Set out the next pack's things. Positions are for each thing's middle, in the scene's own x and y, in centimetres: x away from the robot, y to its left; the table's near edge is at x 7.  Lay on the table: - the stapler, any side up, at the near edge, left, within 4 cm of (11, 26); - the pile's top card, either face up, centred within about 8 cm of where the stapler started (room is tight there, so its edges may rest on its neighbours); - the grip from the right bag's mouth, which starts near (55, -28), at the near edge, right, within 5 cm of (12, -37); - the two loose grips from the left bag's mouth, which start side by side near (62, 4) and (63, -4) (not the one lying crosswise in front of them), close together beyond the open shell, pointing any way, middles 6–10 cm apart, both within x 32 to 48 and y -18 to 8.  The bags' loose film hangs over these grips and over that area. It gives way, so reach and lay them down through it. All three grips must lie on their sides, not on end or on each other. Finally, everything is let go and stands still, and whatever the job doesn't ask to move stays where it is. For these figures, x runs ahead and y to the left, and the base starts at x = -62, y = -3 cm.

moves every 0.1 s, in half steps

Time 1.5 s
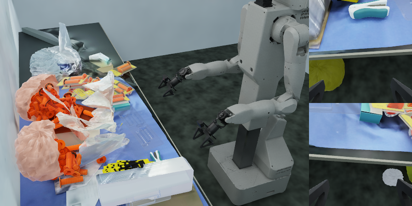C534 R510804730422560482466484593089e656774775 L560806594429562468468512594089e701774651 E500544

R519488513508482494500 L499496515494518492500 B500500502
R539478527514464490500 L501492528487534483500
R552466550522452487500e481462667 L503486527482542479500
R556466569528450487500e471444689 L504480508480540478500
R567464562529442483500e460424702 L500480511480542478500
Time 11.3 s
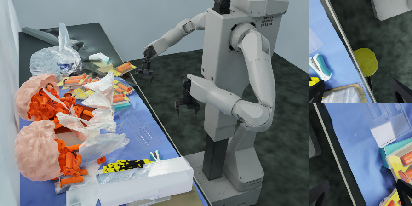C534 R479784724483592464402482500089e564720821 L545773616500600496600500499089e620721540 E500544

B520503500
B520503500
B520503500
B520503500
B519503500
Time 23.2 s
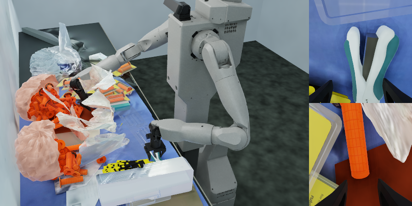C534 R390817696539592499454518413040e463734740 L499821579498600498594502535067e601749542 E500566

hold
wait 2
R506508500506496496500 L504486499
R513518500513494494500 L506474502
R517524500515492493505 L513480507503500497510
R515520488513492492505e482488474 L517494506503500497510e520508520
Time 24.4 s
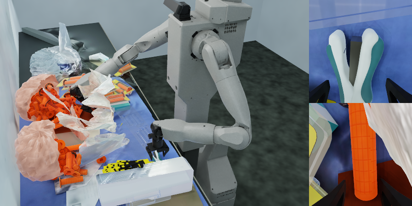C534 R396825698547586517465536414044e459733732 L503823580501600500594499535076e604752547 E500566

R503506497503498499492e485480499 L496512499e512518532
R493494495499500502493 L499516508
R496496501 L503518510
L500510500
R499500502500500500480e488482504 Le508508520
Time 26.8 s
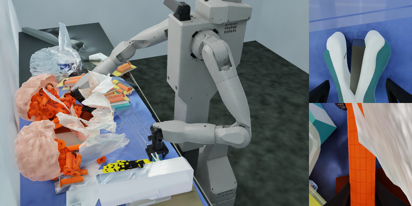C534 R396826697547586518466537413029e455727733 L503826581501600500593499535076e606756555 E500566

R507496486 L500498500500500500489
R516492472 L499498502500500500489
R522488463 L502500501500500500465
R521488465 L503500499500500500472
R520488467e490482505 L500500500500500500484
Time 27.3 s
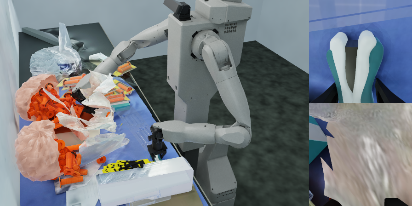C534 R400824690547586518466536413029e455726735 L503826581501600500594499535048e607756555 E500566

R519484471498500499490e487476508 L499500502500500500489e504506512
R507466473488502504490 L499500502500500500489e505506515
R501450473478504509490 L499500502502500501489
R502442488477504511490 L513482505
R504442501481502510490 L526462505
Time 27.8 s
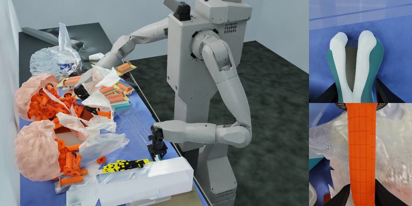C534 R404815682543590505463523410029e454720744 L504825581501600501594499535048e608757557 E500566

R502450505485502505490 L531456507
R501454504488502504490e502466543 L527458501
R499472504495502502490e498474525 L516476497
R496484499 L506490500
R498496495
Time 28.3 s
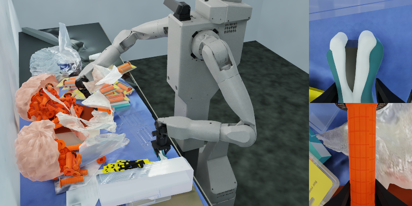C534 R403808684540592498461516409029e455715753 L509819582501600501594499535048e612753554 E500566

R501500496
hold
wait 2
R503468499492500504490 L512498496500520500490
R504436499483500507490 L524498494500542500490
R521416514480510510490 L531498485497550501490
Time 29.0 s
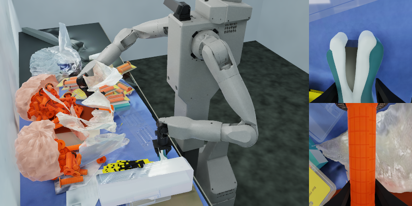C534 R406801679539592491461508408028e456713757 L511818581501600501598499518048e613750550 E500566

R526418539483518511490 L534498482498550499490
R523450542492514506490 L523498489498530499490e503464456
R548478551497518503490 L520498490500530500490e501464456
R550498539500518500490 L509498493500522500490
R578504543499522497490 L514496490500530500490
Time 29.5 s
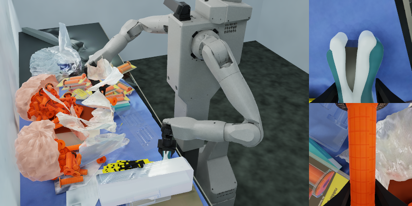C534 R414792688532593480447500415028e465704775 L517819580501600501599499489048e615742541 E500566

R559506542501520498490 L507496492497522501490
R570504555500524500490 L516496491497530501490
R553502547502520501490 L512498491500522500490
R572500553503522499490 L516498491500530500490
R557502544503518499490 L510498491497520501490
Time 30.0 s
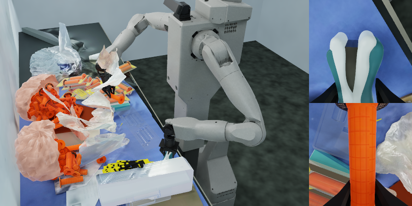C534 R428792697527593475432500427028e477698788 L520819579501600500595499467048e616737535 E500566

R572502549500522500490 L517498489497530501490
R557504544500520500490 L511498493500522500490
R574502554501524498490 L518496492500532500490
R558502546503520499490 L510498491500522500490
R570502555503524499490 L515496488497530501490
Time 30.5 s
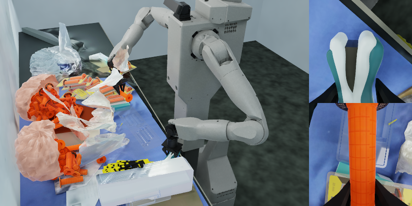C534 R443792707522593470419499441028e489689799 L524819577501600500585499447048e616731530 E500566

R553502542503518499490 L510498491497520501490
R574502548501522498490 L515498493500530500490
R557500542500518500490 L513498494500522500490
R575510557501528498490 L517496487498532499490
R587520572503538499490 L521496488499542502490
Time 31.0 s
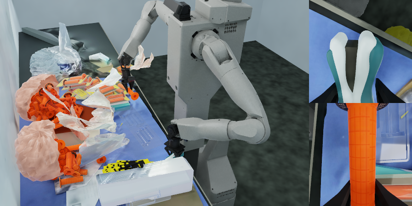C534 R457794716514592464408498460028e500680806 L528819577501600501569500427048e616726526 E500566

R584542575503528497490 L526500488500550500490
R571558568504512495490 L527502484498550499490
R533572544 L518514485497536501490
R522578529 L513526488497522501490
R517584525 L507536492498510499490
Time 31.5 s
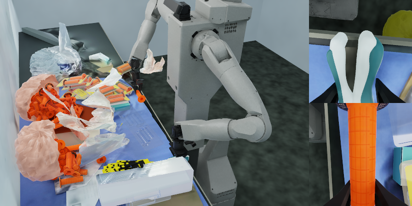C534 R470809730511593465405500470028e505677809 L533822574500600499542499409048e615720522 E500566

R517586525 L503540497
R512570519 L496524505502500501514
R510554514 L494506506
R506540506 L497500503502500501522
R506534502 L500500500500500500514
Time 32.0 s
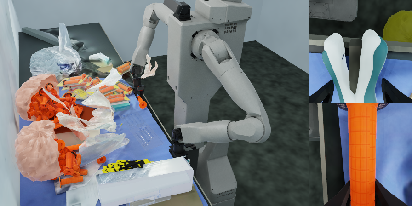C534 R471823733512593465405500470028e502685806 L533826574501600500542500409067e615722523 E500566

R503520503500500500509 L500500500500500500508
R504508499
R503500499500500500521 L496472499
R504500499500500500521 L494442498
R504500501500500500513 L480420491
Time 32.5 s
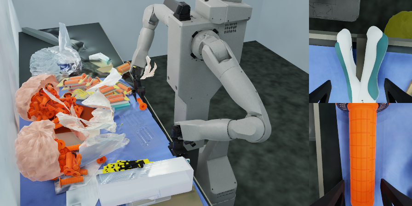C534 R471825733511593465405500470048e501687806 L532819575501600501542501409071e614720521 E500566

R503500503 L469418480
L435420473
L411420464
L386428458499502504495
L375442456499504504495
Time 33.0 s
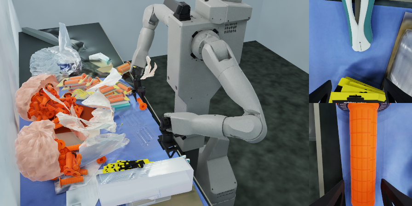C534 R471825733511593465405500470048e501687806 L514801567502600499541499409069e606718517 E500566

L369464456501504503485
L364476454501504503488
L359480450501504503484e400544507
L353480448501504504490e389532501
L362480452501504503487e389518497
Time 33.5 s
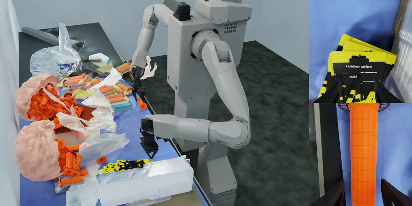C534 R472825733511593465405500470048e501687806 L491797558502600500538500407043e590727519 E500566

L358476446499504502493e385510496
L377478452499504504494e398502494
L396478463e412494492
L428484475e439492493
L457486485e465494496
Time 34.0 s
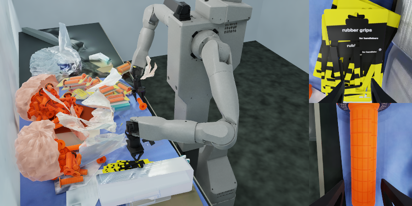C534 R472825733511593465405500470048e501687806 L473795550500600499536499407035e576728518 E500566

L481490493
hold
L504504506
L502502505
L502502505
L501502504
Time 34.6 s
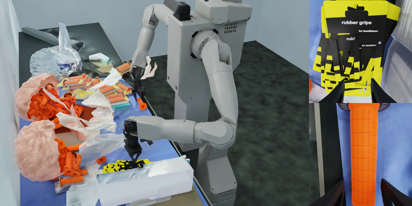C534 R472825733511593465405500470048e501687806 L471794550500600499537499407035e574727518 E500566

hold
hold
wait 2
Le498498499
L499500502e496496499
L498500506e493492495
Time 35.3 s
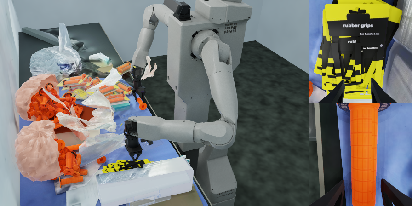C534 R472825733511593465405500470048e501687806 L472795551501600499536499407035e574727518 E500566

L494498506e487488493
L489494507502502501500e484484490
L487494506e483480488
L490494505e481476487
L488494504e482474485
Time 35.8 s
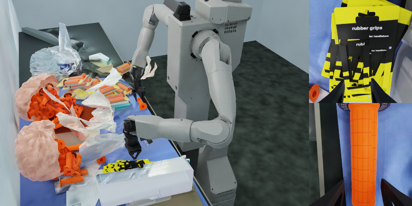C534 R472825733511593465405500470048e501687806 L471796556501600501534501406035e570724516 E500566

L489494502499500502500e482472485
L489494500e483468483
L491494497499500504500e483466483
L491494495e483466483
L493494491e483464483
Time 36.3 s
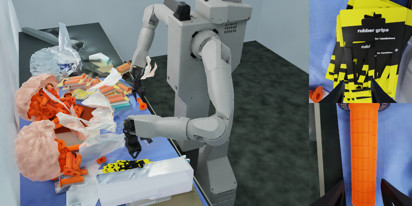C534 R472825733511593465405500470048e501687806 L471797558501600502533502406035e566717512 E500566

L491494488e483464483
L491494484e484464484
L491494482e486464485
L495494479495498502500e488464485
L495494477495496502500e492466487
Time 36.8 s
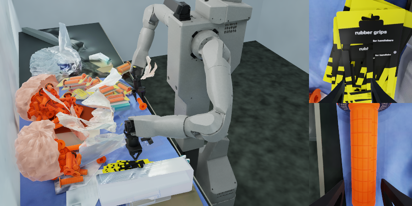C534 R472825733511593465405500470048e501687806 L472799557502600501533501406035e563710509 E500566

L495494479e494468487
L497494480e495470490
L499496478e497472490
L498496480497496503500e499476491
L496494482497496503500e500480494
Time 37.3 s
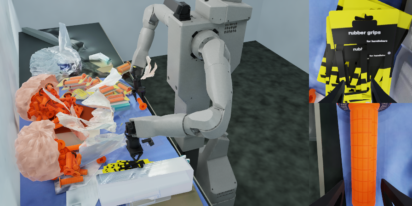C534 R472825733511593465405500470048e501687806 L473799554501600500534500406035e562704507 E500566

L496494486e499486496
L496496488e501490496
L499496491e501494498
L498498493
L498498493
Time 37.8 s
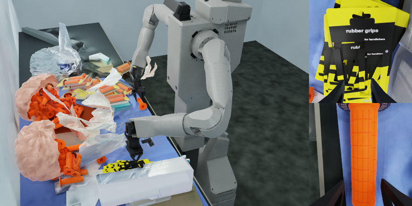C534 R472825733511593465405500470048e501687806 L473799553500600500535500406035e562702506 E500566

L498498495
L498498495
L499500496
hold
hold
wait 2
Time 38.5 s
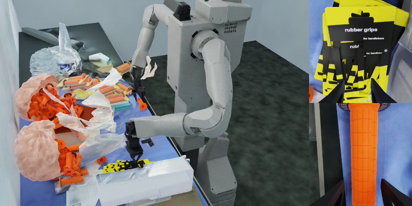C534 R472825733511593465405500470048e502685806 L473799553500600500535500406035e562702506 E500566

R502468501
R504436501 L500502500
R499396497 L500506500
R483376494 L500506500
R467398461504486512500 L500508500e504516506
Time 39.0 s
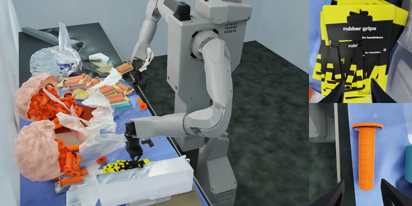C534 R473806732512593466405501468048e506676809 L472799552499600499536500407035e562702506 E500566

R459436435510470520500 L499508502e504516506
R452474396508460524500 L505514504
R449488368507458524500 L509516503
R446498371507460522500 L503510503501500498500
R464496409504474514500 L500506506
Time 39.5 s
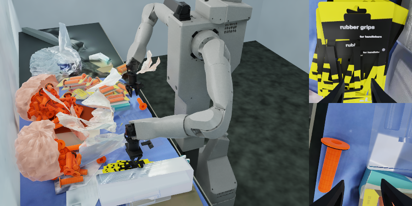C534 R462801710504597477421489439048e497686804 L472801551499600499536499407035e563704507 E500566

R462496415504474514500 L500506506
R471496450507482511500 L500506506
R461496431505478515500e468562465 L501508504
R469496438504482512500e477554470 L500506506
R467504420507472515500e462570452 L500506506
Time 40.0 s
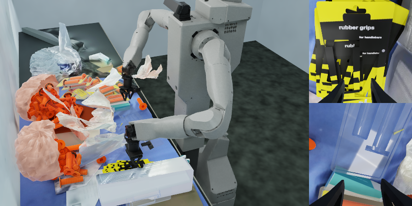C534 R452799696495598483436484425048e489697797 L472802550500600499537499407035e563705507 E500566

R491514435506478506500 L500504506
R481506421505476510500 L500506506
R472496441504482512500 L502506507
R457494425505476515500 L502508507
R468496440503480510500 L502506507
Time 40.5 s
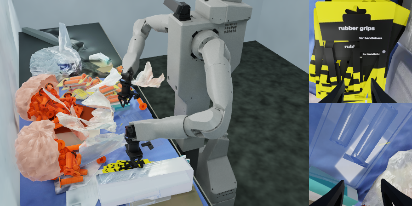C534 R448802682489599488453485413048e480708787 L472802550500600499537499407035e562705507 E500566

R462496416504474514505 L501506504
R471496439504482512505 L500504506
R463496423505476515500 L501506504
R470494441502480511500 L500506506
R457496423505474515500 L500506506
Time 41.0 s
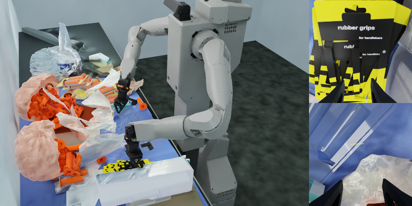C534 R441802667481598490472485405052e471716774 L472803550500600499537499407035e562705507 E500566

R467496444505482510500 L500504506
R452496426509476516500e466530435 L500506506
R439498402508464520500e458534415 L502508507
R425500382509458522500 L501508504
R412498376502460518500 L499506504
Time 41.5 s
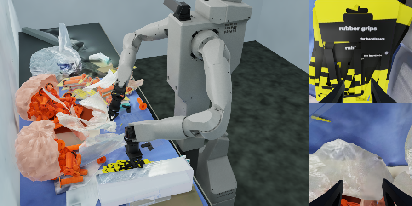C534 R428804648470595491501491400052e463722757 L472804551500600499536499407035e561706508 E500566

R405498384498462512500 L499506502
R397502396497464509500 L501506503500498500500
R390506408499466510500 L501506504
R389508412499468510500 L501504504
R390508415499468508500 L499504502
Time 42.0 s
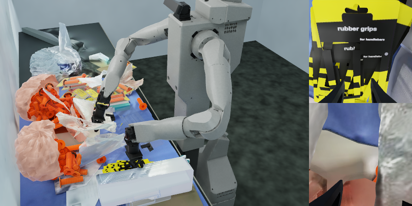C534 R404808626469593479534490406052e453723736 L472805550500600499537499407035e561706508 E500566

R408502419497472508500 L499504502
R419498429497476508500e483500422 L499504504
R444496453501484504500e492504444 L501504504
R465498467499490502500 L501504504
R483500483 L501502504
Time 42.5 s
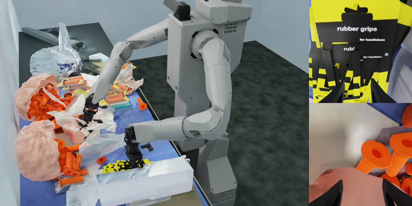C534 R391809612470591472549489414052e450723722 L472806550500600499537499407035e561706508 E500566

R492498493
R493496502
R494494500
R494494500
R494494500
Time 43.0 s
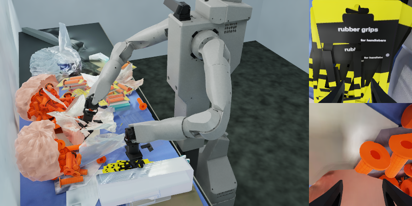C534 R390809612470591472550489414052e450723721 L472806551500600499537499407035e561707508 E500566

R494496500
hold
hold
hold
hold
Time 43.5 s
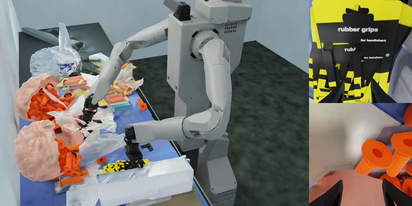C534 R390809612470591472549490414052e449723720 L472806551500600499537499407035e561707508 E500566

R489498488503514497500 L499506502
R478496478505528491500 L501512504500502500500
R475496464503532491500 L501516504
R486498450501530490500 L501514503
R489512460503526491500 L502512501
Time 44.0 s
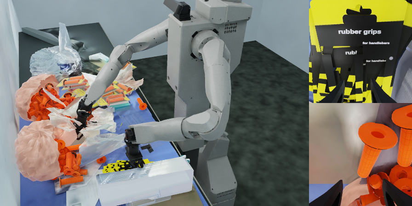C534 R383807608470594483528492404052e450725709 L472809552500600499536499407035e560708509 E500566

R487524466503522492500 L501512498
R490544480501512496500 L500512500
R496556486 L500512500
R500562494 L499512502
R501558498 L500510500
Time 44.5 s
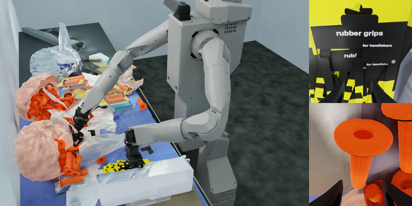C534 R379817604471595486520492402052e452728696 L472811552500600499536499407035e560709509 E500566

R503542497 L501508498e505512504
R502532494 L500506500e507512505
R503526491 L504510499
R506526489 L506510500
R508522496 L502506501
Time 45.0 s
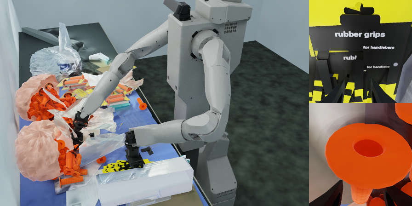C534 R378823603471595486520492402052e454729692 L472813551499600499537499407035e560711510 E500566

R506514500501500498491 L500506500
R506508500501500498491 L500510500
R504506499500500500470 L503512499
R507506498500500500476 L503512499
R507504498500500500488 L503512499
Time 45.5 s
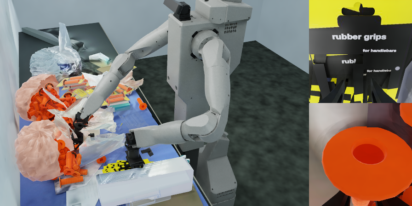C534 R378824604471595487520492402030e455730691 L472815551500600499537499407035e560712510 E500566

R504504499500500500489 L500510500
R504506501500500500489 L499506502
R504504501500500500489
R504504499
R502504501
R504504501
R504504501
hold
R502502501
R502502501
hold
L501502498
L500504500
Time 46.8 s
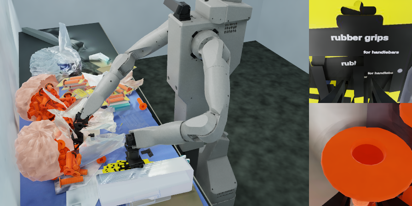C534 R378824604470595487520492402030e455730691 L472817551500600499536499407035e560712511 E500566

L502504501
hold
hold
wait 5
L500500500500500500495
L500500500500500500495
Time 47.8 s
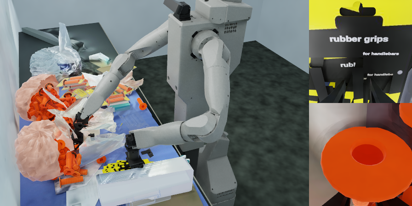C534 R378824604470595486519492402030e455730691 L472817551500600499536499407032e560713511 E500566

L500500500500500500492
L500500500500500500492
L500500500500500500492
L500500500500500500492
L500498500500500500492
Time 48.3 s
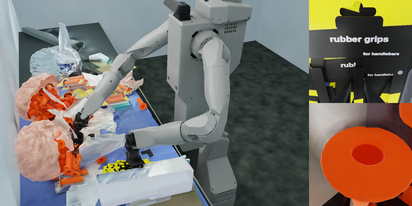C534 R378824604470595486519492402030e455730691 L472817551500600499536499407016e560713511 E500566

L500498500500500500492
L501500498500500500494
L501500498500500500495
L500500500500500500495
L500498500500500500495
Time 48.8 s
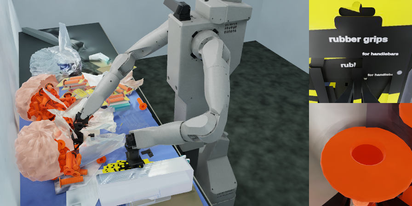C534 R378824604470595486519492402030e455730691 L472817552500600499536499407010e560713511 E500566

L500498500500500500495
L501500498500500500506
hold
hold
hold
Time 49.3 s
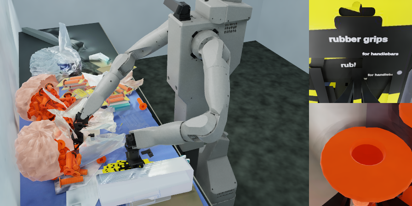C534 R378824604470595486520492402030e455730692 L472817552500600499536499407010e560713511 E500566

R509472505 L500494500
R518444509 L500488500
R529420508497500503490 L498484499
R514402520495504513490 L500484500
R526412541493504514490 L499484496
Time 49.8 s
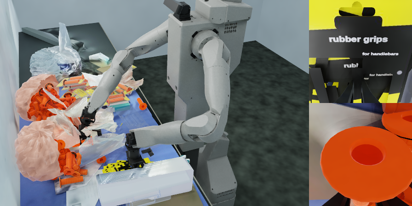C534 R390814605469594487522493403030e453729705 L472816552500600499536500407010e560712511 E500566

R521442537495502509490 L498486495
R535452552497502508490 L498486495
R518466545499504508490 L499490497
R543472551497498501490 L499492497
R518480546 L499496497
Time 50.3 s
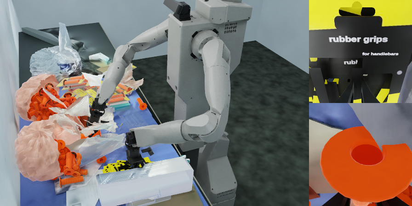C534 R402809616468593485524493403030e454728724 L472814552500600499536499407010e560712510 E500566

R541480563498500499490 L499496497
R553486591500500500490 L499496497
R579484606501498498490 L499496497
R573498613503500497490 L499496497
R561504602503500497490e539492599
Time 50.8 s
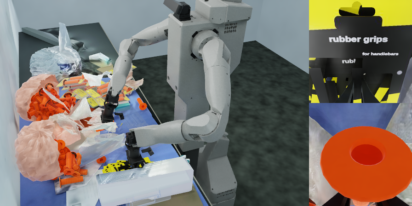C534 R422810637472595486528494404030e459727744 L472814551500600499536499407010e561711510 E500566

R533526563e534508554
R512552532
R499552502
R491538497
R480520491
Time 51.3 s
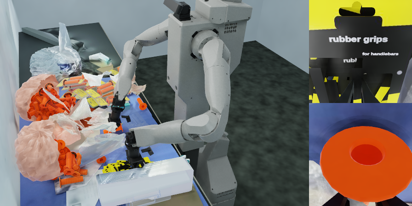C534 R430824645474596487528495404030e466731751 L472814552500600499536499407010e560711510 E500566

R474510491496504505490
R474500491496502505509
R470494489496502505500
R472494490496504505520
R471494492496504505520
